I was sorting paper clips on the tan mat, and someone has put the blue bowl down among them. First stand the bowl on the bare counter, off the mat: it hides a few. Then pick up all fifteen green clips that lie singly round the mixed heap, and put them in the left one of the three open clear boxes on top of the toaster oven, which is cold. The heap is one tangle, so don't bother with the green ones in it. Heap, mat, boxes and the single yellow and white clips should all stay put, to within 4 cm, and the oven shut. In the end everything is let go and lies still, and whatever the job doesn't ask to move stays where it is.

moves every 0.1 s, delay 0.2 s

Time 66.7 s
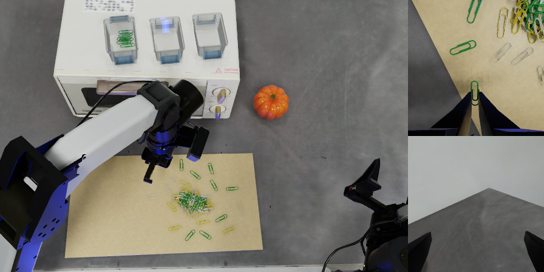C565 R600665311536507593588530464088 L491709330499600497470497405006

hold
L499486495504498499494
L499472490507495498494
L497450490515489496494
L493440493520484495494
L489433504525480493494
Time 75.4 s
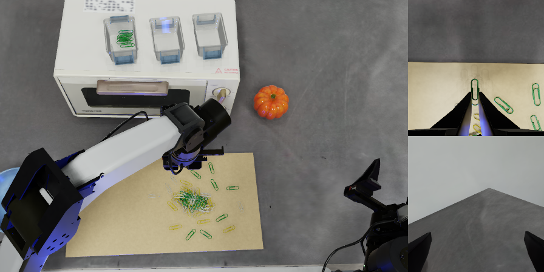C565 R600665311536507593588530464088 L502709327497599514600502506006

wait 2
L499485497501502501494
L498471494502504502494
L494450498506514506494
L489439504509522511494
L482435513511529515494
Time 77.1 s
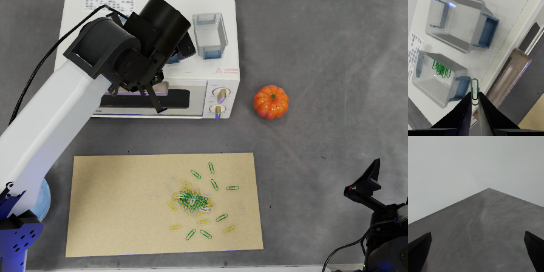C565 R600665311536507593588530464088 L477645358495580560537557426006

L491523543500509503494
L499530528499504500494
L502529517
L505520508
L505509504502502497494
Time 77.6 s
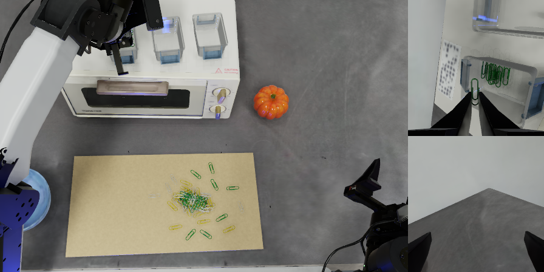C565 R600665311536507593588530464088 L470654374498580560522559422006

L504502503502501498494
L504501503
L504501502
L504501502
L504501502
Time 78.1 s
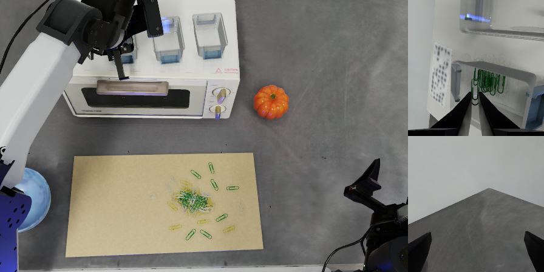C565 R600665311536507593588530464088 L470655375499579562522560423006

L504501502
L503502502
L502502501
L502502500
L501502500
L501502500
L500502500
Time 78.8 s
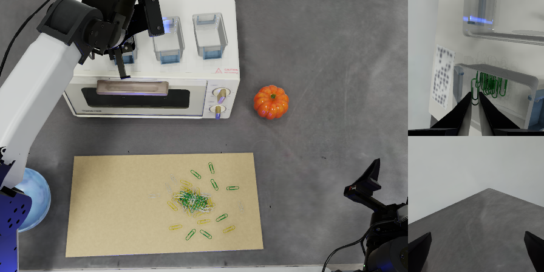C565 R600665311536507593588530464088 L471655375500578562522561424006

hold
hold
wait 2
L500498500500500500514
L500497500500500500506
L501487496
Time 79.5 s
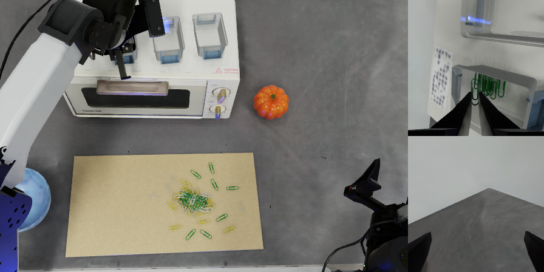C565 R600665311536507593588530464088 L471655375500579562522560423008

L502477492
L508473472
L511476455
L517486440497497500500
L517493435495494499500
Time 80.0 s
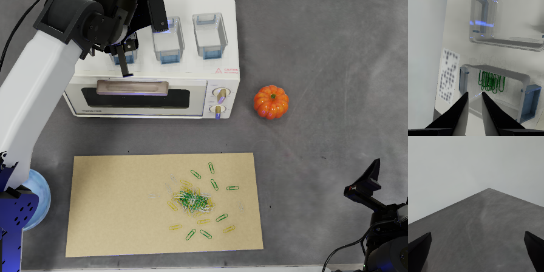C565 R600665311536507593588530464088 L475647367502579561521560423012

L519507434491491498504
L519515435489488498500
L518521437488486497500
L518524438487485497500
L518528441486484496500
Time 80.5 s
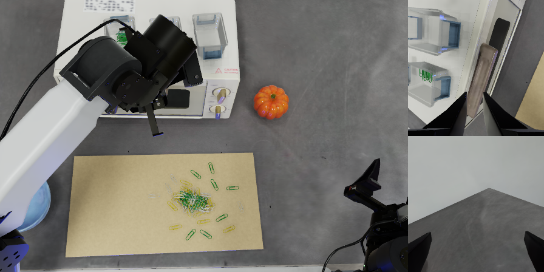C565 R600665311536507593588530464088 L488651337498587550531548418015

L519532442485484496500
L519537445484483496500
L520540448484483496500
L519546452484484496500
L520549455485485495500
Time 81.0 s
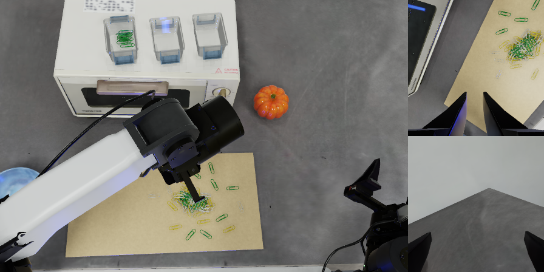C565 R600665311536507593588530464088 L498667310494596527553526419015

L518553462487486495500
L517556468488487496500
L513558478490489496500
L510560484491490496500
L507548492495494497500
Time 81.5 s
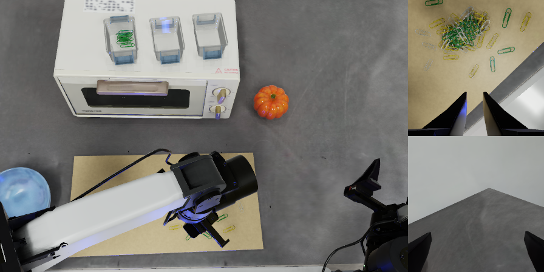C565 R600665311536507593588530464088 L506694292496600503570505429015

L505536498499497498500
L502517501
L500505502
hold
L498499501
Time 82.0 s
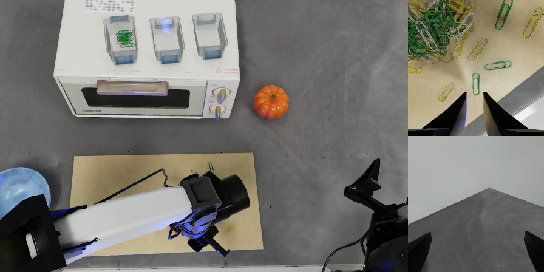C565 R600665311536507593588530464088 L508710289499600498574499433015

L498499501
L498499501
L498499501
L498499501
hold
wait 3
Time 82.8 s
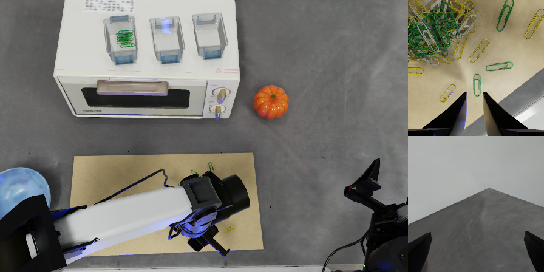C565 R600665311536507593588530464088 L507710289499600499574500433015

hold
L500506499500498500500
L500514498500497500500
L501516499500497500500
L502514500
L501511500
L501510500
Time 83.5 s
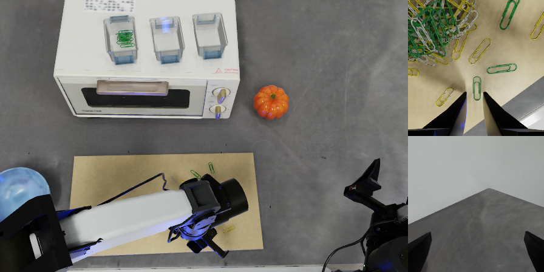C565 R600665311536507593588530464088 L507714289498600499575501434015

L501508500500499500484
L501507500499499500484
L503507498498499498494
L503507498498499498494
L503507498498499498494
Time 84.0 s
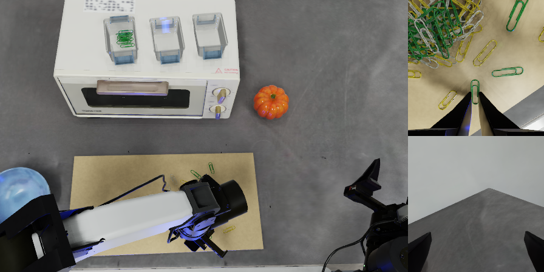C565 R600665311536507593588530464088 L506714290497600501576503435006

L504492498
L503477498
L502480499
L500490499
hold
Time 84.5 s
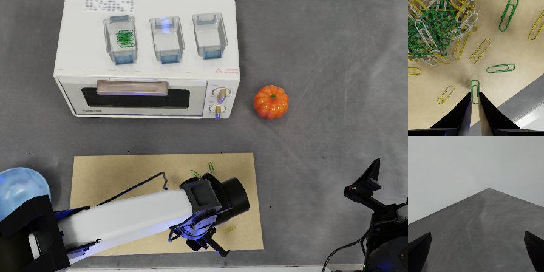C565 R600665311536507593588530464088 L507709289499600500576501435006

hold
hold
hold
L499483502500500500494
L498466506502501501494
L491447517506506502494
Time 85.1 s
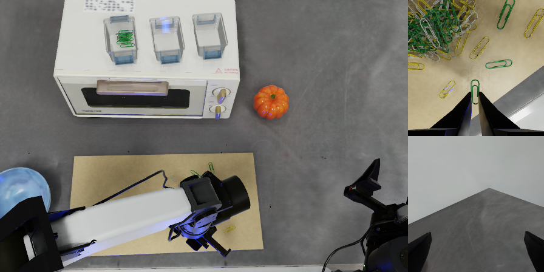C565 R600665311536507593588530464088 L507707289498600499576501435006

L485436526510510504494
L478435536513512505494
L475439541515514506494
L472444545517516507494
L472446549518517508494
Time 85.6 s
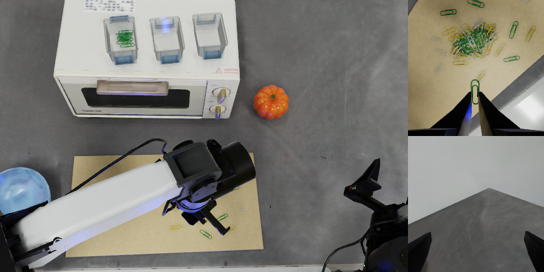C565 R600665311536507593588530464088 L502679302497599514567513427006

L472449554518518508494
L472452557518519507494
L472459559518518507494
L474461562518518507494
L476464566517517506494
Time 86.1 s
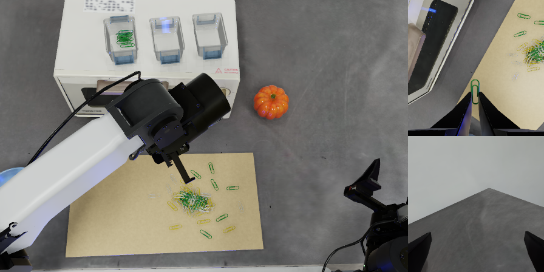C565 R600665311536507593588530464088 L489656328495591541545539420006

L476469568516516505494
L478482571513513505494
L480489573510512504494
L486505564506508502494
L490518554502506501494
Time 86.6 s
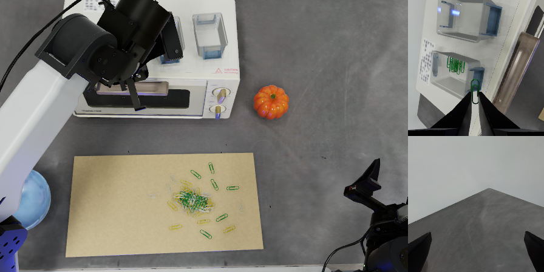C565 R600665311536507593588530464088 L475643360498579561526559424006

L497525535501504499494
L500526520501503499494
L504517509502502498494
L505506505503502497494
L503500503502501498494
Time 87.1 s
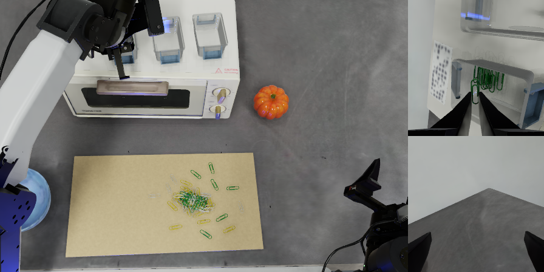C565 R600665311536507593588530464088 L470656374498580560522559422006

L503498503
L503498502
L502500502
L502501502
L502501502
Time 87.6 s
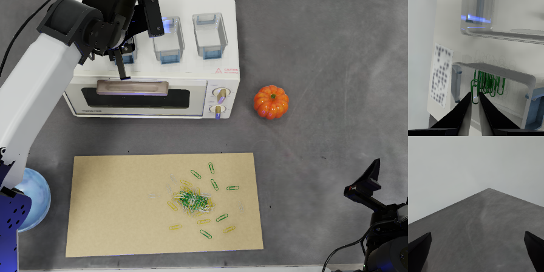C565 R600665311536507593588530464088 L470655375499579562523560423006

L502501502
L502501502
hold
hold
hold
hold
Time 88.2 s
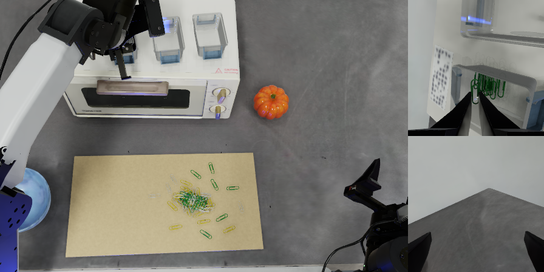C565 R600665311536507593588530464088 L471655375500579562523560423006

L500499500500500500514
L500497500500500500506
L501485497
L502475493
L510470474
L516472457497501502500
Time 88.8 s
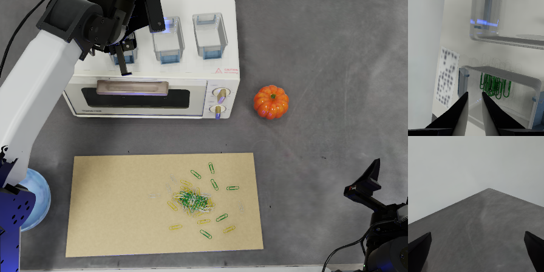C565 R600665311536507593588530464088 L471649376501577563523562425012

L527492444493507504500
L531513440489511506500
L534532443486516508506
L534539449485518508506
L533546455483521509500
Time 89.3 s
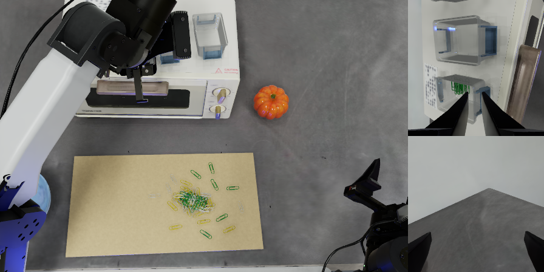C565 R600665311536507593588530464088 L486649352505585553507552415014

L532550458482524509500
L530557462481525510500
L528561465481525511500
L525564469482525510500
L523565471482524509500
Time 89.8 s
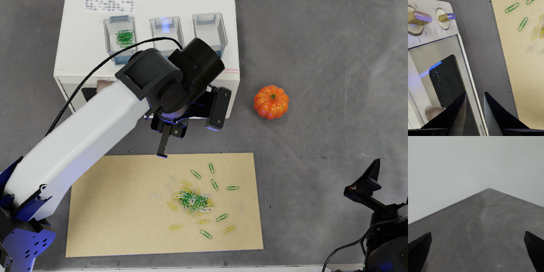C565 R600665311536507593588530464088 L502674334506597524469524408017

L519566477484521508500
L515567480486518507500
L508553487491512504500
L504541492495507502500
L502520496498503500500
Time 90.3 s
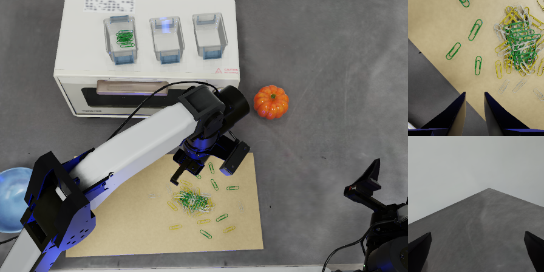C565 R600665311536507593588530464088 L510705325498600499442498419017

L501508496
L499501496
L498501495
L498501495
L498500495
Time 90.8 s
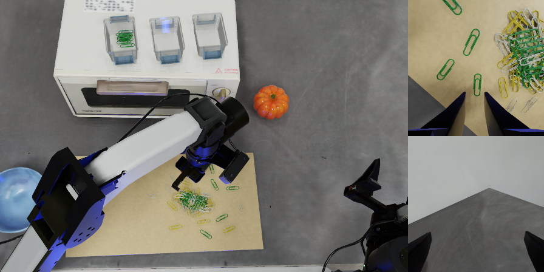C565 R600665311536507593588530464088 L511710325499600499440498420017

L498499496
L498499497
hold
hold
hold
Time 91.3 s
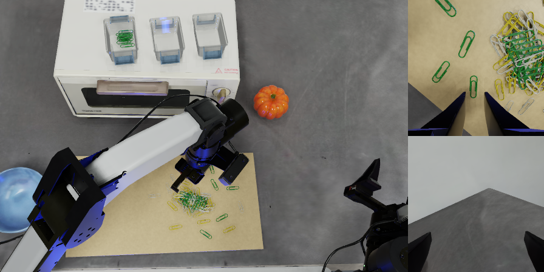C565 R600665311536507593588530464088 L511710324498600497440497420017

hold
hold
hold
hold
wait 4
L500507502500502500500
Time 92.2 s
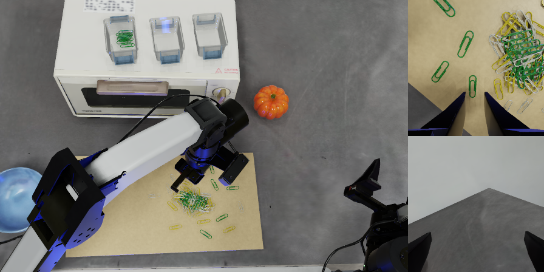C565 R600665311536507593588530464088 L511710323498600497440497420017

L499513504500503500500
L500514504
L500515504
L501514502
L501513502
L501509502500500500482
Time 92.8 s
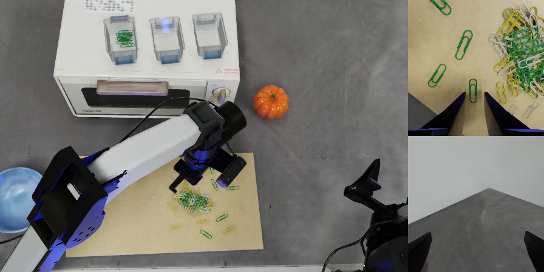C565 R600665311536507593588530464088 L510714324499600497438497422017

L500507502500500500482
L498507499499500502494
L498507499499500502494
L497508498499500502494
L497507498
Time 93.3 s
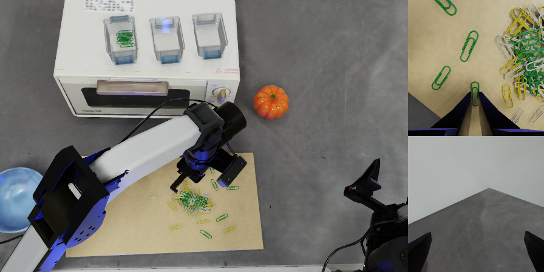C565 R600665311536507593588530464088 L511714325500600499438499422006

L498491499
L498475499
L498478499
L500488500
L500495501
L501495502
L501495502
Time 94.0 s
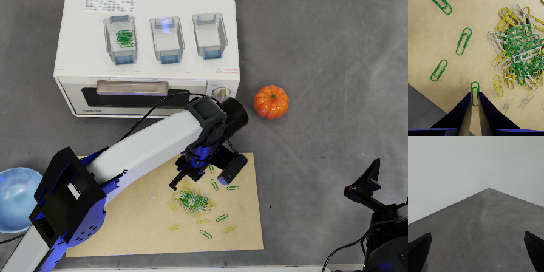C565 R600665311536507593588530464088 L510710324497600496438495422006

L502495502
L502496502
L501497502
L501498501
hold
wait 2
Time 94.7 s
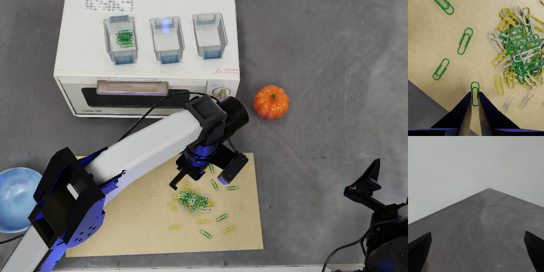C565 R600665311536507593588530464088 L511709324498600497437496422006

hold
L498485503501498499494
L496470505502497498494
L488451513507490497494
L480443519510485495494
L474440525513479493494
L472441528515476492494
L471444530517474492494
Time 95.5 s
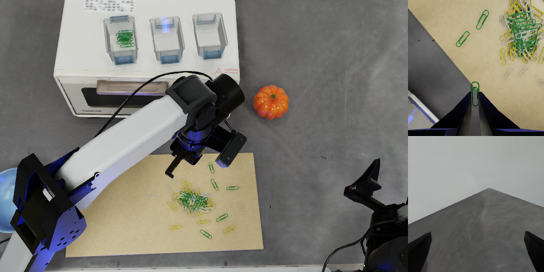C565 R600665311536507593588530464088 L505686331505599511451512414006

L471446531518473491494
L469447535518473490494
L469448539519473489494
L467451542518474490494
L466453545517476490494
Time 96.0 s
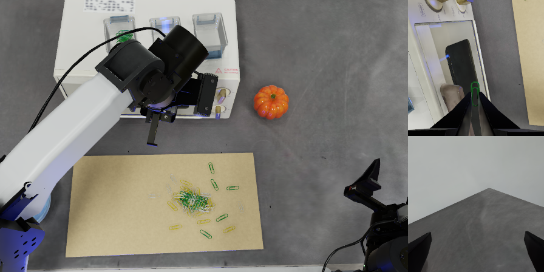C565 R600665311536507593588530464088 L491659346507591542491542410006

L465464549514480492494
L465477554511483494494
L473503549505490497494
L481522542501496499494
L492529528
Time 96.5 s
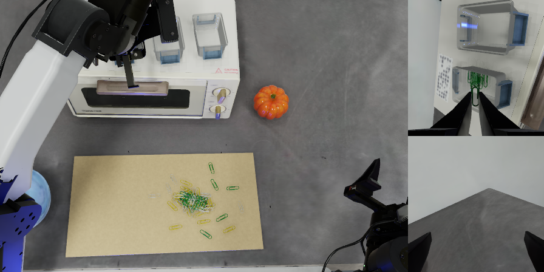C565 R600665311536507593588530464088 L473644368501578562522560423006

L499529517
L503518509
L502507506503500498494
L501502504
L501501503
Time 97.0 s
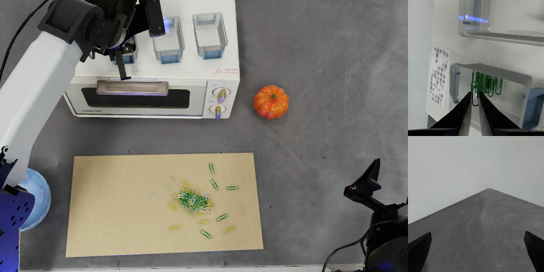C565 R600665311536507593588530464088 L471655374500579561522559423006

L500500503
L500500503
L500500503
L500500503
L500500502
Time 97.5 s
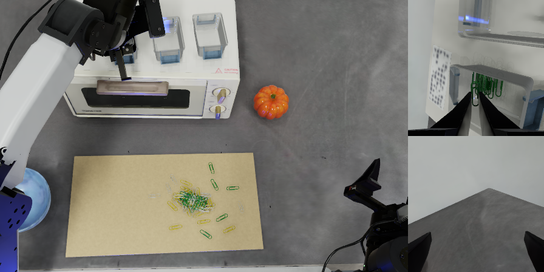C565 R600665311536507593588530464088 L471655374500579562522560423006

hold
hold
hold
L500499500500501500514
L500498500500500500506
L502487497
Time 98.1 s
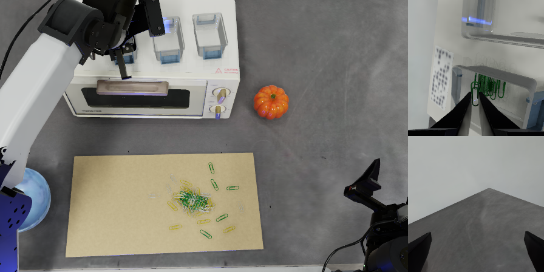C565 R600665311536507593588530464088 L471655375501578562523560424008

L503475494
L509472476
L513475459498500502500
L521487443495503503500
L523494436494505503500
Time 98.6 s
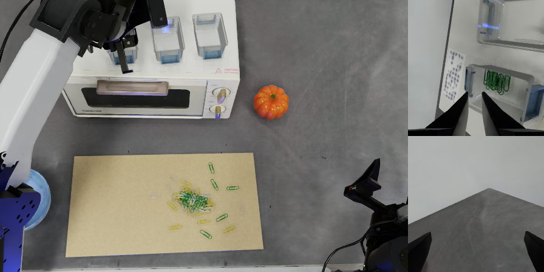C565 R600665311536507593588530464088 L475645368502578562522560423012

L525510435491508504504
L526520437489510506500
L527528440488512506500
L527531442487514506500
L527535444486515507500
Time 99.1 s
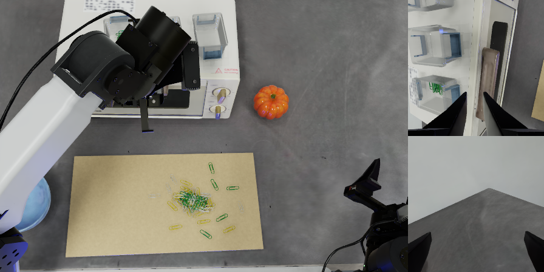C565 R600665311536507593588530464088 L489649339505586551505550414015

L527538445485516507500
L526542446484517507500
L526544449484517507500
L526547452484517507500
L525552455485517507500
